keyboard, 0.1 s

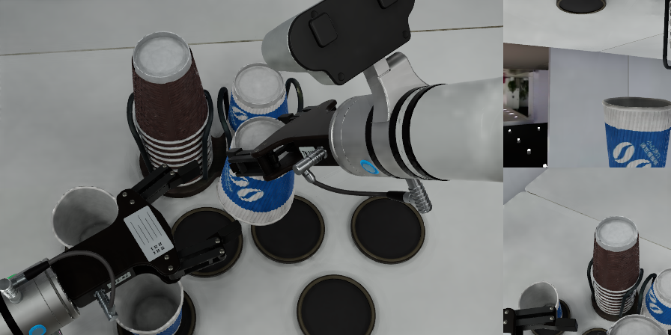R 14 512 300, -47 78 42, 76 10 65, 55. L -41 534 249, 84 0 55, -55 0 84, 63. Camera 782, 0 88 47, 100 0 0

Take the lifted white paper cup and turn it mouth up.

R> f1 s3 x3 L> d3 w2
